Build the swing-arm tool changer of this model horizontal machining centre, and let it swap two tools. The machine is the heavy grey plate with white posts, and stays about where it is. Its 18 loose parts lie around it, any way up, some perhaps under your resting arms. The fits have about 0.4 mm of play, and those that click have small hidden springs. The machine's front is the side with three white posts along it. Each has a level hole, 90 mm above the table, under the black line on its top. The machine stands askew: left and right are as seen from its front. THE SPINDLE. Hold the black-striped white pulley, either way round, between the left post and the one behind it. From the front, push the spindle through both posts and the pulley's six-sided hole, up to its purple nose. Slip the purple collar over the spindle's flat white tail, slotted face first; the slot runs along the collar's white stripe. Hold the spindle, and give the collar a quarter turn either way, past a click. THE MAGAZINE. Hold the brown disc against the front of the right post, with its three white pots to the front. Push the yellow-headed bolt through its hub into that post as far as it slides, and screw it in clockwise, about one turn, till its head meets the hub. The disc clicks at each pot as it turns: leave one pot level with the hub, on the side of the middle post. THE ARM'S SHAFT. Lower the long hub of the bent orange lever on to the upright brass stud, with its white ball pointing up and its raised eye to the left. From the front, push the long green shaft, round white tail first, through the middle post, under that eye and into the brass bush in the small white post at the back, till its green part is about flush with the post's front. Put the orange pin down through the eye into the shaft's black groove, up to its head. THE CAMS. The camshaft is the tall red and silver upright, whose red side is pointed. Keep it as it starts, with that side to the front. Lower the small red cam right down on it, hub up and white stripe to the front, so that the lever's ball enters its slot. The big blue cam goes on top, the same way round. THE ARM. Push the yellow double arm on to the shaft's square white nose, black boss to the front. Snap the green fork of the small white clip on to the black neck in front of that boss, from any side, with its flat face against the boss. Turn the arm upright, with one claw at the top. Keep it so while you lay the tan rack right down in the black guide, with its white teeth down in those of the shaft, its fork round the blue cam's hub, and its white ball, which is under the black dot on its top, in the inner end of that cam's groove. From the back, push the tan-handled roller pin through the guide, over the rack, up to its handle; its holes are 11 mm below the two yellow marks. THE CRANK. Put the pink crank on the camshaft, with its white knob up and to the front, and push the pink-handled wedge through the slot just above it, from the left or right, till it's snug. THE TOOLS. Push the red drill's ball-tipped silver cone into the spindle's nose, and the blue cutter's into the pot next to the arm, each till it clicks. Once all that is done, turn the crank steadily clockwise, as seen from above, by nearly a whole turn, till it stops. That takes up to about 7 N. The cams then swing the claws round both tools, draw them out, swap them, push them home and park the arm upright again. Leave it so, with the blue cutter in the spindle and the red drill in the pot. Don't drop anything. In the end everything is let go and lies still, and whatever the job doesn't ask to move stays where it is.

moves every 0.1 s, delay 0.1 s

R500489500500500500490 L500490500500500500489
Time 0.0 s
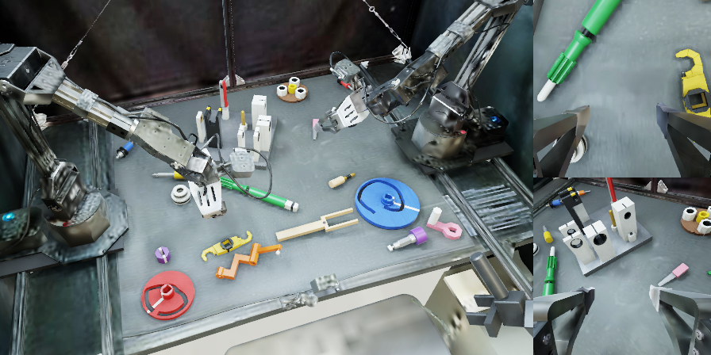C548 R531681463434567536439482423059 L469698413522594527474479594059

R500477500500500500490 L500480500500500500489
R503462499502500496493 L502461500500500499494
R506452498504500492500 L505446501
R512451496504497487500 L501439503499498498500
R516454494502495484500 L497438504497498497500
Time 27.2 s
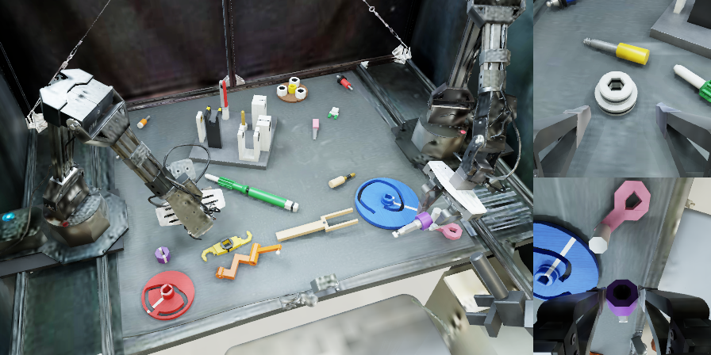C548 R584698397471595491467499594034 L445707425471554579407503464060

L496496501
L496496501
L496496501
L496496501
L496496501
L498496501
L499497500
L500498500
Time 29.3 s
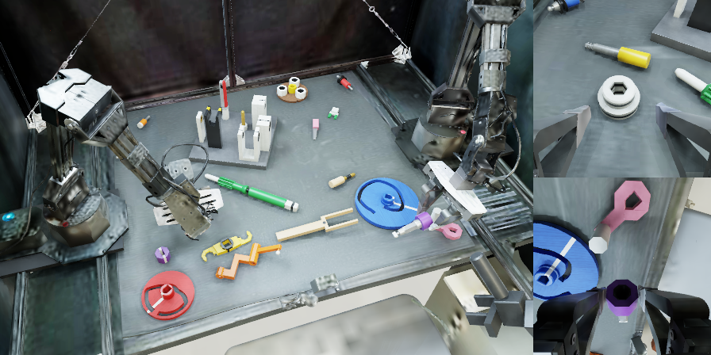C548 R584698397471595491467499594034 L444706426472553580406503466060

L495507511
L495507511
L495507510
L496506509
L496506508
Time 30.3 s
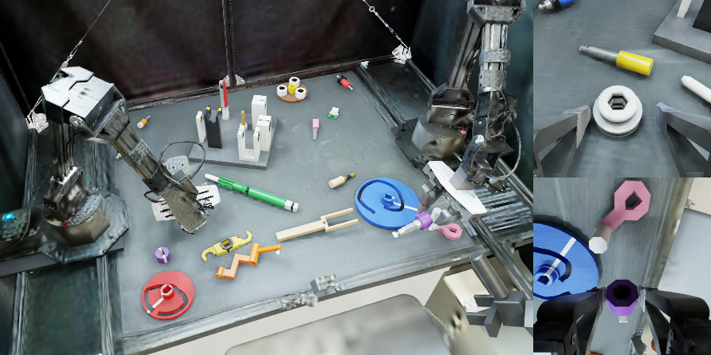C548 R584698397471595491467499594034 L442709431473553580406504466060

L497504504
L497504503
L497503502
L497503502
L497503502
L497503502
L498503502
L498502502
L499501501
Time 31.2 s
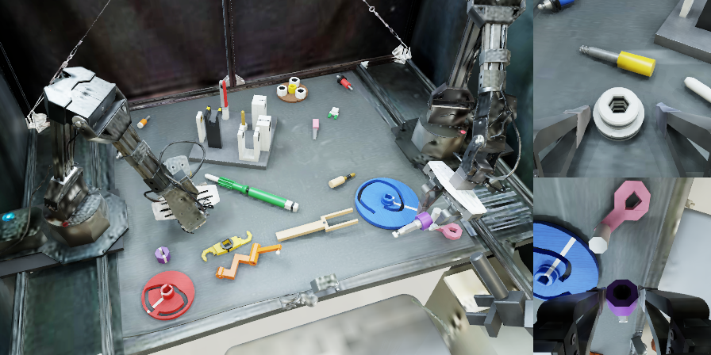C548 R584698397471595491467499594034 L442710432472553580406503466060

L499501501
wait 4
L500502500
L500503500
L500503500
L500503500
L500503500
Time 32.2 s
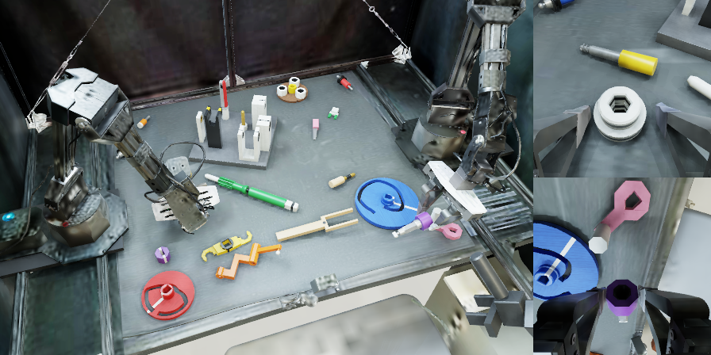C548 R584698397471595491467499595034 L441711432472553580406503465060

L500503500
L500502500
L500502500
L500503500
L500503500
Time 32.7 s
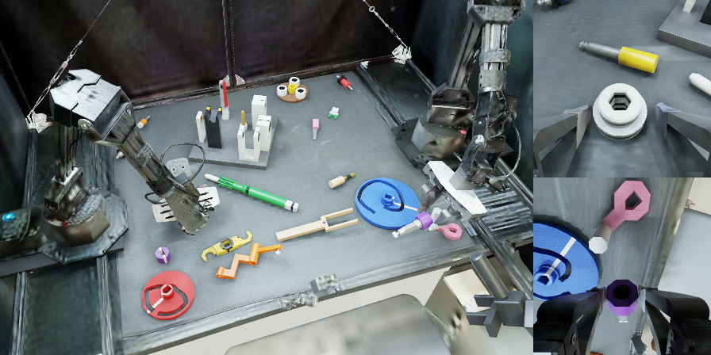C548 R584698397471595491467499595034 L441712432472553580406503465060

L500500500
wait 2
L500500499
L500499499
L501498499
L501498499
L501497499
L501496499
L501497498
L501498497
L501498498
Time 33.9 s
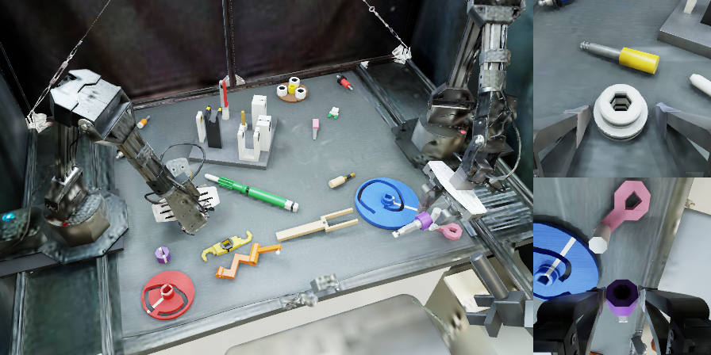C548 R584698397471595491467499595034 L441712432471553580407503465060

L502498498
L502498498
L502498498
L501498499
L501498499
L501498499
L502498499
L502498499
L501498499
L501498499
L501498499
L501499499
L501499499
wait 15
L500500500499500500460
L500500500499500500460
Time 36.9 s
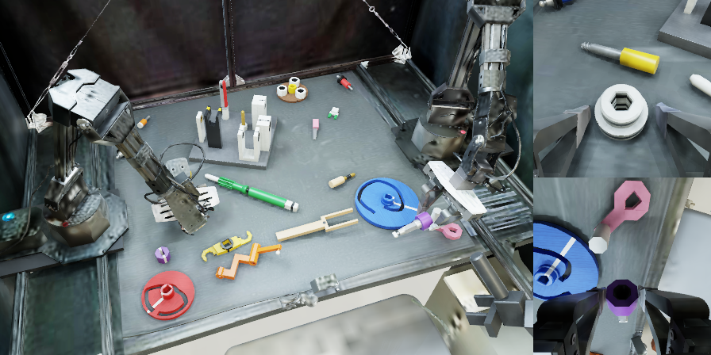C548 R584698397471595491467499595034 L441712432471553580406502465048

L501500500500500500460
L501500500500500500460
L500500500500500500460
hold
hold
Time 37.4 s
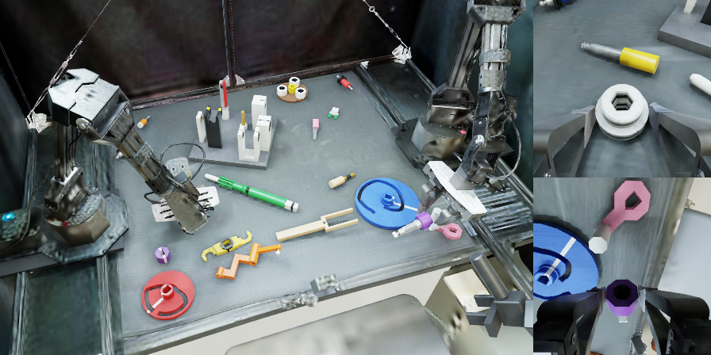C548 R584698397471595491467499595034 L441711432471553580406502465048

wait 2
L501494500
L501488500
L500477500
L500470500
L500472501
L501478501
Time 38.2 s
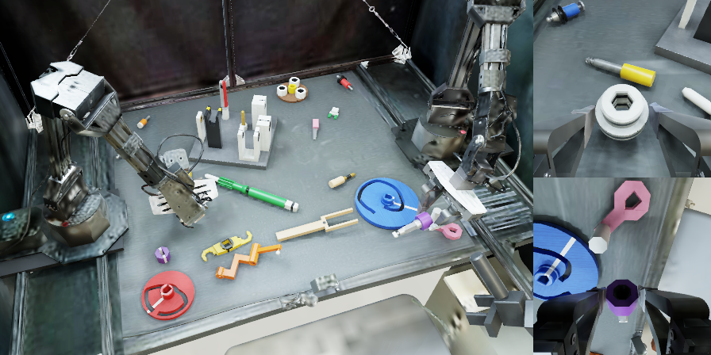C548 R584698397471595491467499595034 L441703432471553580406502465048

L501486500
L502490500
L503493499
L503495499
L504496500
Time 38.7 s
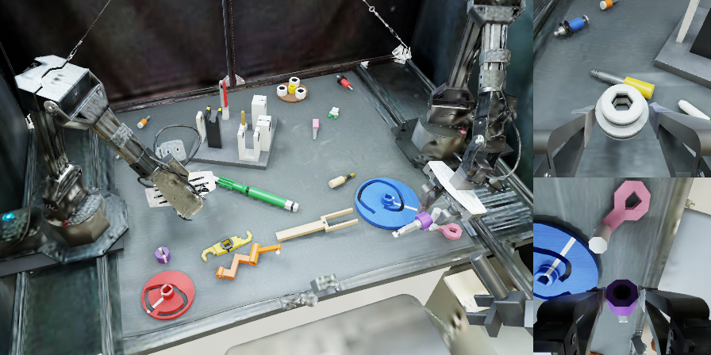C548 R584698397471595491467499595034 L440698432471553580406501465048

L504498500
L504499499
L505499499
L504499500
L504499500
L504499499
L504499499
L504499500
L504499500
L504499499
L504499499
L504499500
L504499500
L504499499
L504499499
L504499500
L504499500
L504499499
L504499499
L504499500
L504499500
L504499499
L504499499
L504499500
L505488500499499499490
L506477501499498499490
L509466503496495499490
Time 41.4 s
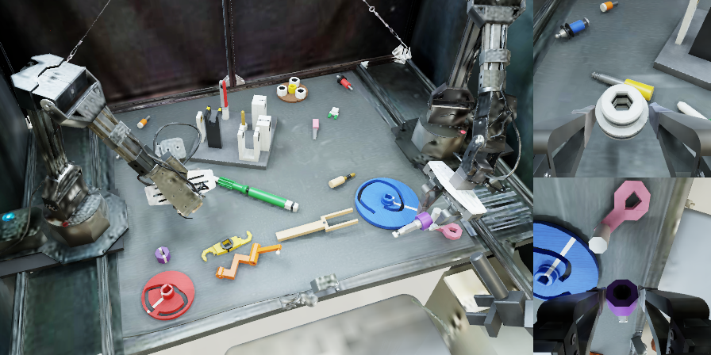C548 R584698397471595491467499595034 L441693432470554579406500465048

L510461505494492499490
L511465508490489497490
L512471509488488496490
L515481510486487495490
L518488511485486494490
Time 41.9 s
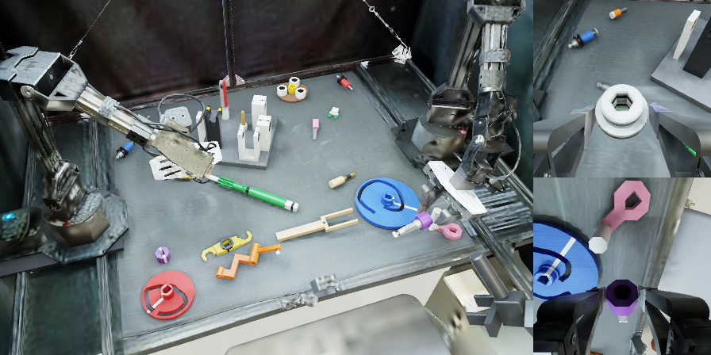C548 R584698397471595491467499595034 L445681435461567563413495451048

L520494512484486493490
L521496513484486492490
L522498514484486491490
L522499514484486490490
L523499515485486489490
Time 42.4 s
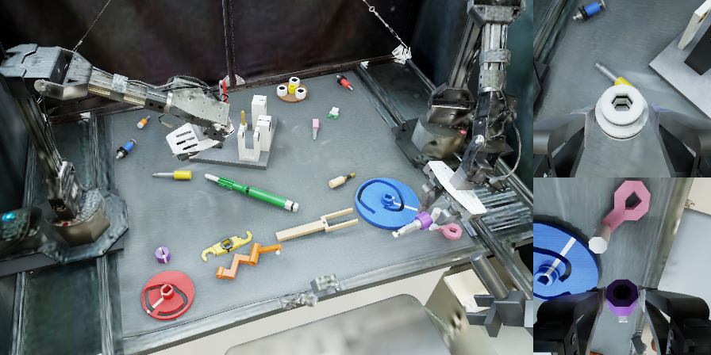C548 R584698397471595491467499595034 L451680439458582539422489438048

L523499515485486488490
L523498515486486487490
L524498515487486486490
L524498515488486485490
L524498515488486485490
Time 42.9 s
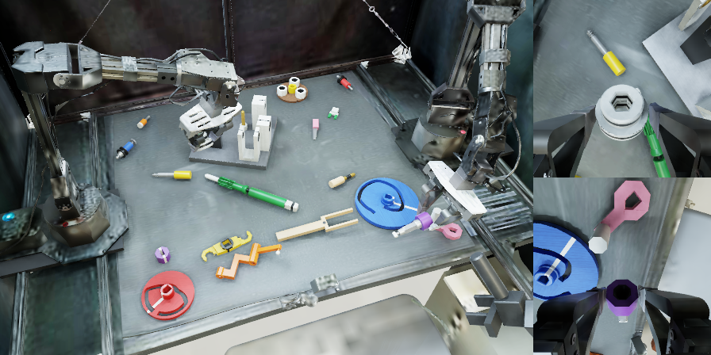C548 R584698397471595491467499595034 L458680443468594511434487426048

L524498517489486484490
L524497517490486483490
L524497517491486483490
L524496517492486482490
L525496517493486482490
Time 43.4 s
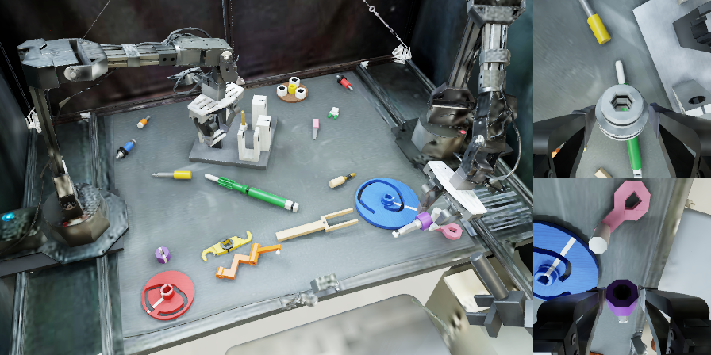C548 R584698397471595491467499595034 L466680448490599491446487417048

L525496518494485481490
L524496518494485481490
L524496518495485481490
L522496518496485482490
L522496517497484481490
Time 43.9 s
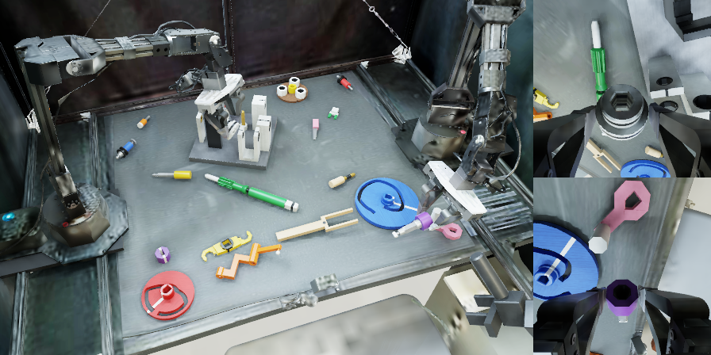C548 R584698397471595491467499595034 L477680454521596482463490408048

L521495517498484481490
L520494517499484481490
L514493513500490487490
L512494513500490489490
L512495513500490489490
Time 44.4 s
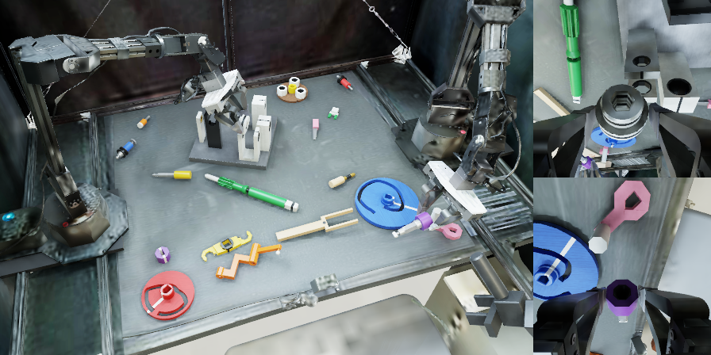C548 R584698397471595491467499595034 L483680457540590483476493403048

L510495513501491489490
L507498511501493492490
L505499508501495495490
L504501506501496496490
L503500506501497497490
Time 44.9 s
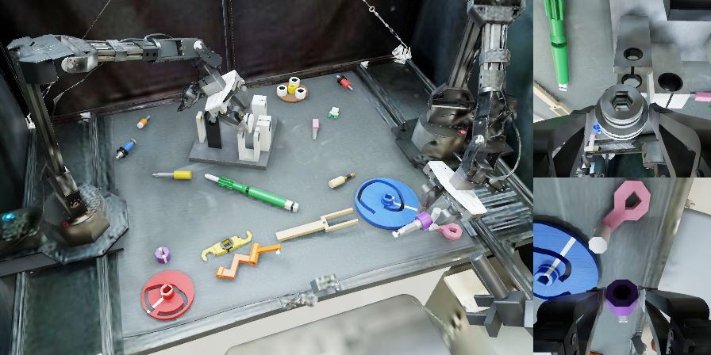C548 R584698397471595491467499595034 L485681459550586487483495402048

L502500506501498498490
L501501506
L501502506
L501502506
L501503505
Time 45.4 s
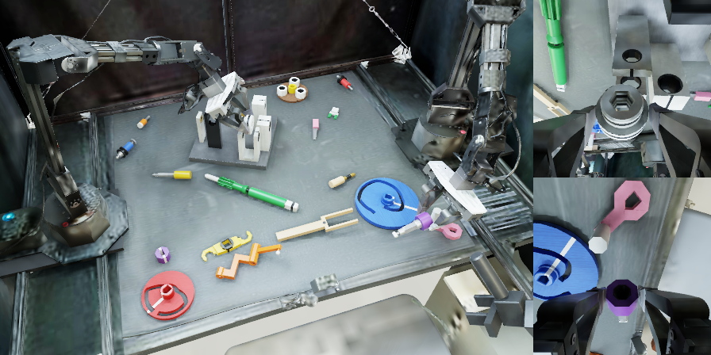C548 R584698397471595491467499595034 L485682460550586487483496402048

L501502506
L501501506
L502500506
L502500506
L502500506
L502500506
L502500506
L502499505
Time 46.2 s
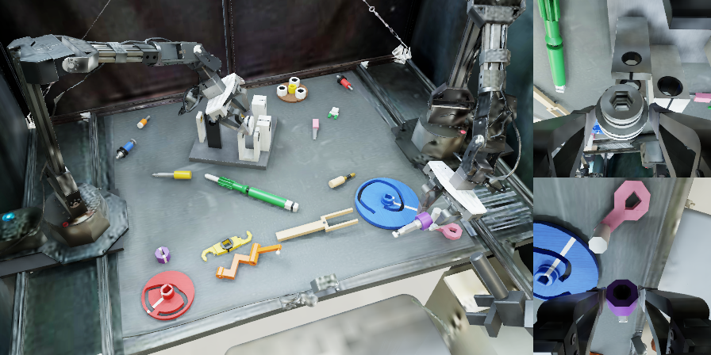C548 R584698397471595491467499595034 L485683460550585488483496401048

L501499505
L501499504
L502499504
L502499504
L502499504
L501499504
L501499504
L501499504
L501499503
L501500503
L501499503
L501500503
L501499503
L501499503
L501499503
L501499503
L501499503
L502498504500498499490
L503497506
L503496507500498498490
L503496509500497497490
L503496508500498498490
L503496506
L503497504
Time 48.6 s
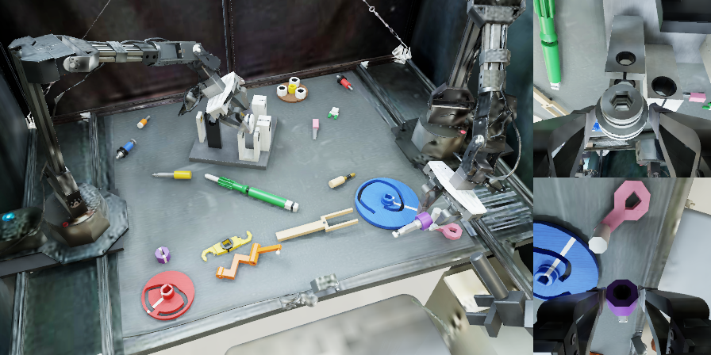C548 R584698397471595491467499595034 L486683461552585488486495401048

L502497504
L502497504
L503497504
L503496504
L503496504
L503496504
L503496504
L502498503
L501499502
L500499502
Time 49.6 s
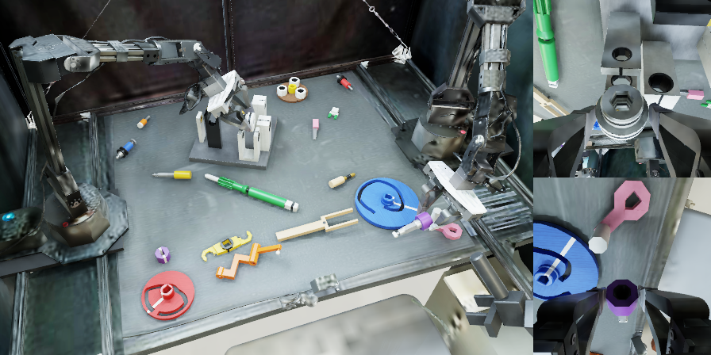C548 R584698397471595491467499595034 L486682462552584489486496401048

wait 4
L500501500
hold
L500503500
L499504500
L499503500
L499503499
L499503499
L499503499
L499502499
L499502499
L499502499
L499502499
L499502499
L499502499
L499502499
L499501499
hold
hold
L499502499
L499503499
L499503498
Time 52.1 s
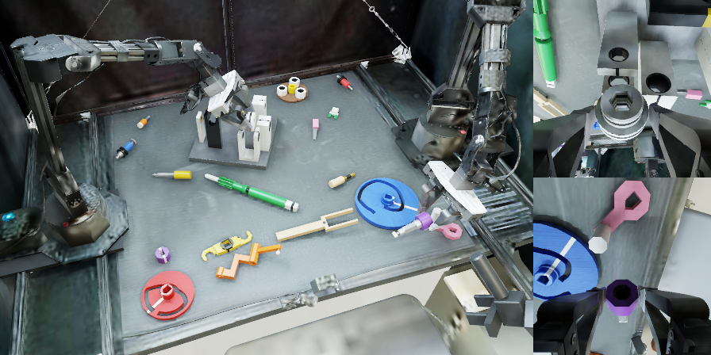C548 R584698397471595491467499595034 L487683463553584489486496401048

L498504497
L499503497
L499502497
L499501498
L499501498
L499501498
L499501498
L499502498
L499501498
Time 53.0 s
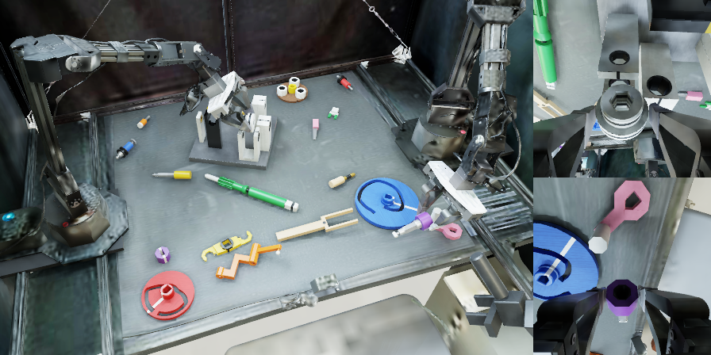C548 R584698397471595491467499595034 L486683462553584489486496401048

hold
hold
L500502499
L500503499
hold
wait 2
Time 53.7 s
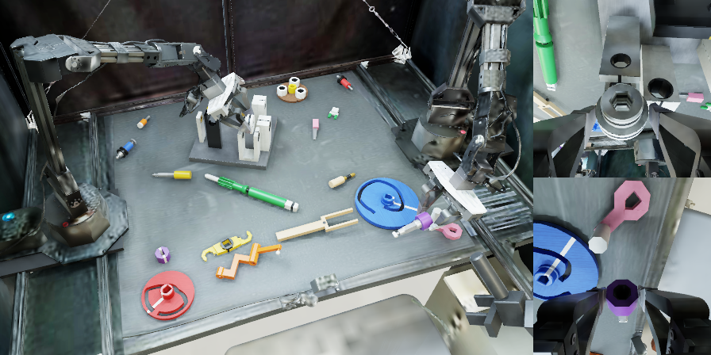C548 R584698397471595491467499595034 L486684462553584489486496401048

hold
L501501499
L501502499
L500503500
L500503500
L500502500
L500503499
L501502500
L500502499
hold
L500502500
L500502500
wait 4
L500500500
hold
hold
hold
L501499500
hold
L501498500
L502497500500501501490
L502498500
L501498501
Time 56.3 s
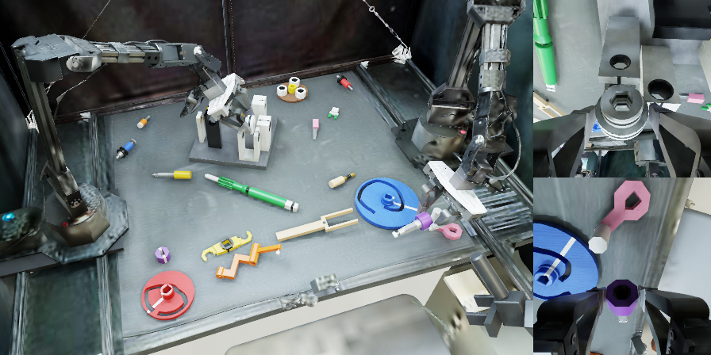C548 R584698397471595491467499595034 L486685462552585488485495401048

L501498500
L501497500
L502497501
L502497501
L501498500
L502497501
L502498501
L502497501
L501497500
L501497500
L501497500
L501497500
L501497500
L501498500
L501498501
L501498501
hold
hold
L501498500
L501498500
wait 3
L501500500
L501502500
L500503500
L500505499
L499505499
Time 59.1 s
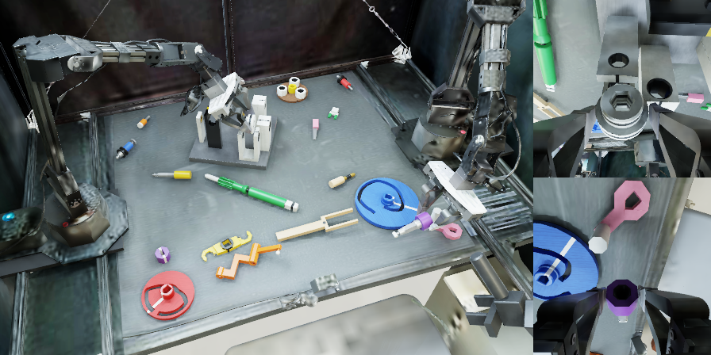C548 R584698397471595491467499595034 L487684463552584489486496401048

L499505499
L499505498
L499504498
L498505498
L498505498
L499504498
L499505498
L498505498
L499505498
L498505498
L498505498
L498505498
L498505498
L498505498
L498505498
L499503499
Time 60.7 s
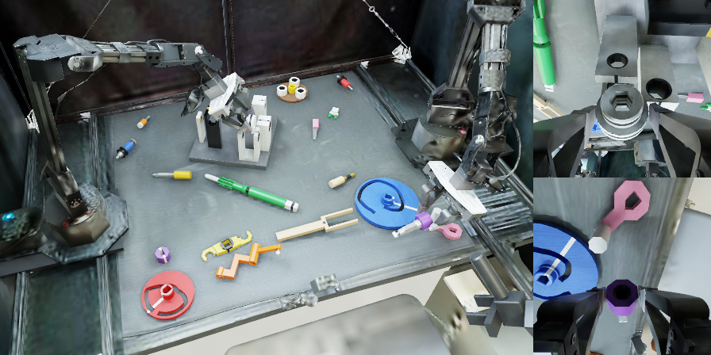C548 R584698397471595491467499595034 L487685463552584489485496401048

L499502499
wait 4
L499502499
hold
hold
hold
L500501501
